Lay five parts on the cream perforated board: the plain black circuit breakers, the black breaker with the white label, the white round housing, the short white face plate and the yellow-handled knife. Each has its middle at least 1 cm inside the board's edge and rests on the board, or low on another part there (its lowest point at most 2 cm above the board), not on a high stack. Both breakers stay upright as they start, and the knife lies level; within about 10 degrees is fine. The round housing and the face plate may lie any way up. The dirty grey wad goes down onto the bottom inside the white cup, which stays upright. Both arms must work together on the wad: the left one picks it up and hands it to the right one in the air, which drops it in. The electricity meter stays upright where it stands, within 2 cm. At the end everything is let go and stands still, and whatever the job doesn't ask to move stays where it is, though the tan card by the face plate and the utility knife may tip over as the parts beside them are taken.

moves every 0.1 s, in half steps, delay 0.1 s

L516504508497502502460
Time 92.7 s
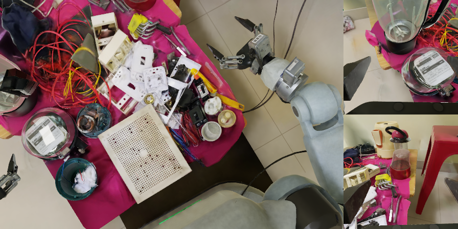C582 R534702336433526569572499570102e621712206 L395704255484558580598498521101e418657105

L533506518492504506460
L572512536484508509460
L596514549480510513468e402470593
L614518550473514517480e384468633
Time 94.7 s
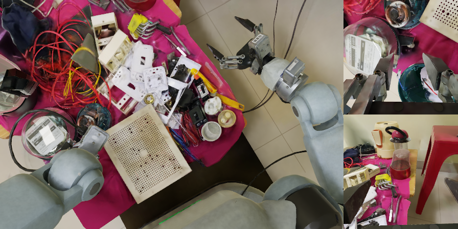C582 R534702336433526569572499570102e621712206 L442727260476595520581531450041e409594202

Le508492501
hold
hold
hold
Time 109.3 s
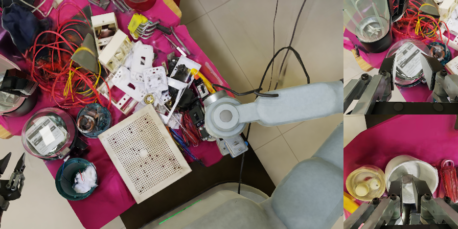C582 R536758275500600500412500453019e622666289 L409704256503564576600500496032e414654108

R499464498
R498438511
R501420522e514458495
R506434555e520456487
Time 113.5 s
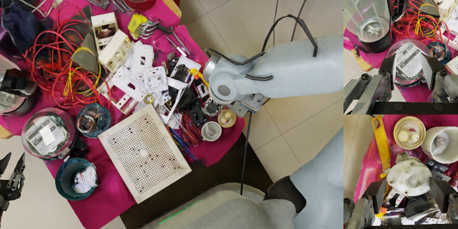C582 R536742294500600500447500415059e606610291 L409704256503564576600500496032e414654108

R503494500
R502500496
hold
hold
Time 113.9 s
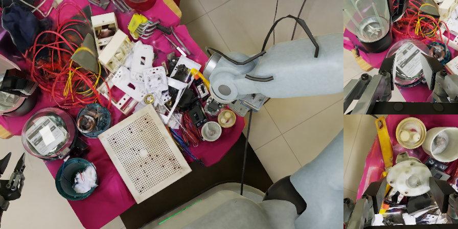C582 R537741294500600500447500415059e604606289 L409704256503564576600500496032e414654108

hold
R496482495
R491466492
R460464473504504499490e428428486
R433470453506508501490e382414495
R416484433506506498490
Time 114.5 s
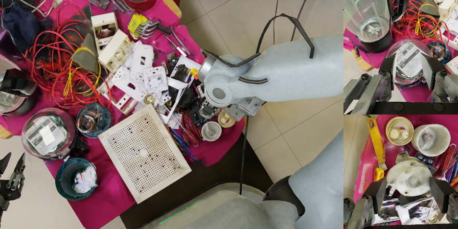C582 R531735290499600500443500418059e596599288 L409704256503564576600500496032e414654108

R404496421504508499490
R397502412504508499490
R396502410504508499490
R393502413506506501490e368522521
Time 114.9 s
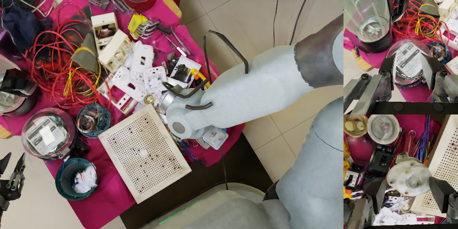C582 R512734274500600504436503424059e567590289 L409704256503564576600500496032e414654108

R390500415504508502490e381544528
R388500409501510502490
R387500412502510503490
R398506423502508503490e394574519
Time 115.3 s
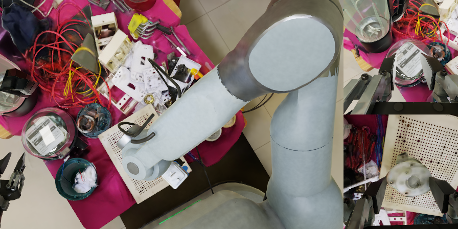C582 R489734255501600507429506430059e538597291 L409704256503564576600500496032e414654108

R410512432504508502490e409594532
R438536444497506502490
R463552463497502502490
R487556490e474602542
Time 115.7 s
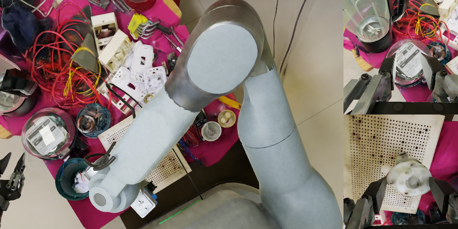C582 R476739246499600509426506433059e523608293 L409704256503564576600500496032e414654108

R499550488e487596540
R501538492
R499528496
R498516501e502542516
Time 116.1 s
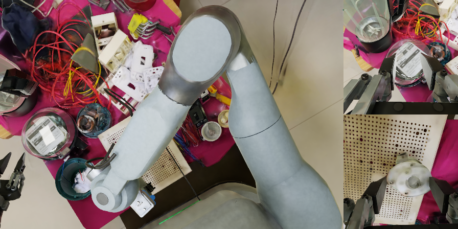C582 R476747245500600509426506433059e520623299 L409704256503564576600500496032e414654108

R499506498e504536515
R499502496
hold
hold
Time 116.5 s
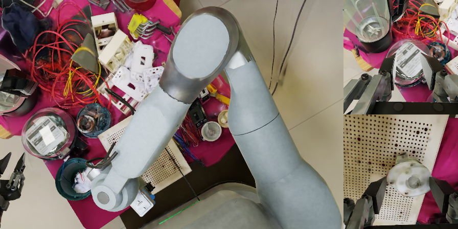C582 R476749245500600509426506433059e521627301 L409704256503564576600500496032e414654108

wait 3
R500502500500500500514
R500502500500500500514
R500482497500500500512e515528516
R500460497e521522519
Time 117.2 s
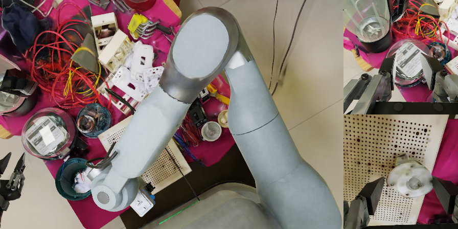C582 R476748246500600510426507433071e522628302 L409704256503564576600500496032e414654108

R514456502
R529460516497496500500
R562476546499490498500
R584488567498488501500
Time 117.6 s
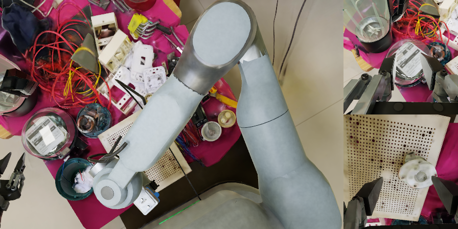C582 R480741248500600508427505432072e531628306 L409704256503564576600500496032e414654108

R608498579499486498500
R614498580498486497500
R615498581496486498500e688504505
R614498583496486498500e700518488
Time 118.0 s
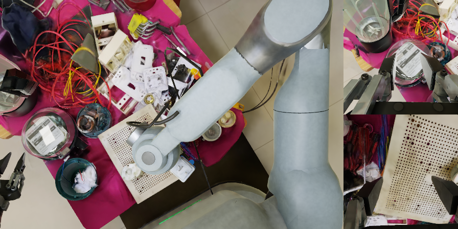C582 R500740264499600506435504424072e562625310 L409704256503564576600500496032e414654108

R616500579496488498500
R611498579496488498500
R611498579496488498500
R608498582497490500500
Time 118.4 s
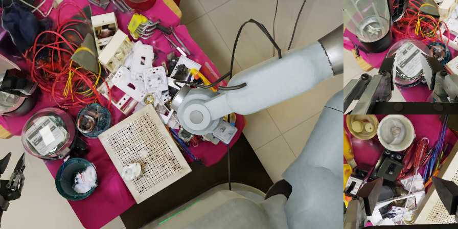C582 R523740281501600503445503417072e599628303 L409704256503564576600500496032e414654108

R604500580497490500500e547354403
R611498589499490498500e485304406
R609516583499492496500e484370435
R602534574501496494500e500444463
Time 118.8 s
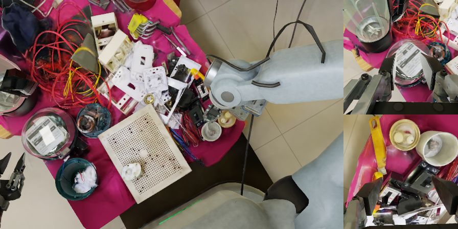C582 R538742293498600500453499412072e610613290 L409704256503564576600500496032e414654108

R559540539
R514536509
R503520500e469488515
R501506502e472480506
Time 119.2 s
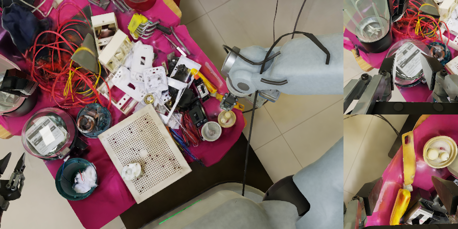C582 R548749300500600500453500412072e609608287 L409704256503564576600500496032e414654108

R504498502
hold
hold
hold
R501510502500500500469
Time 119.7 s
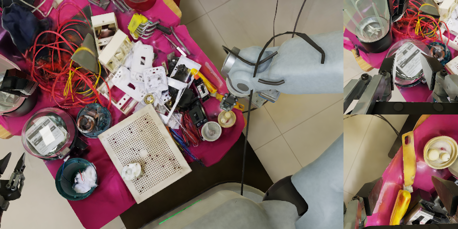C582 R548749300500600500453500411072e605606288 L409704256503564576600500496032e414654108

R501520502500502500469
R503528500500504500478e451486521
R501530502500504500494e441480524
R510534500
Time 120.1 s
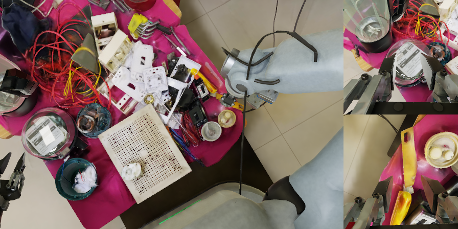C582 R548753301499600501452500412042e602606291 L409704256503564576600500496032e414654108

R506540498
R502536499
R500530500e474512522
R500516500e477502512
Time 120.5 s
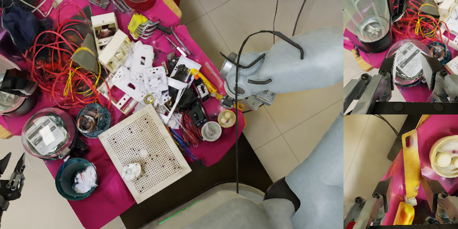C582 R549760300500600500451500413042e596607295 L409704256503564576600500496032e414654108

R503506500
hold
hold
hold
R502500499500500500460
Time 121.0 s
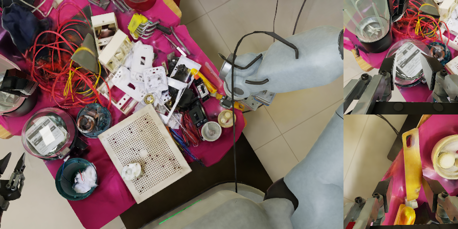C582 R549761301500600500452501412042e594608296 L409704256503564576600500496032e414654108

R502500499500500500460
R500500500500500500470
R500500500500500500490
R510494493500500500490
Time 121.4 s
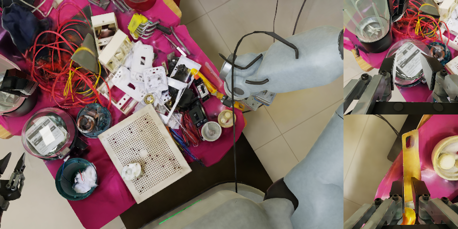C582 R549761300501600500451501413011e594607296 L409704256503564576600500496032e414654108

R520490487500500500490
R518476487
R511462492
R503448498
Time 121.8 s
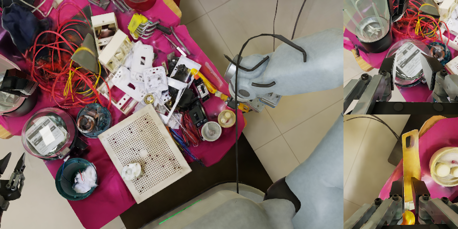C582 R552758299501600500451500413011e596604293 L409704256503564576600500496032e414654108

R500440500e498442454
R498450501e486448461
R501464502
R502482499
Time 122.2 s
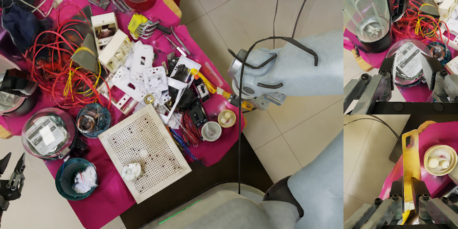C582 R552748299500600500451500413011e597596286 L409704256503564576600500496032e414654108

R500494500
hold
hold
R496482495
R494464492
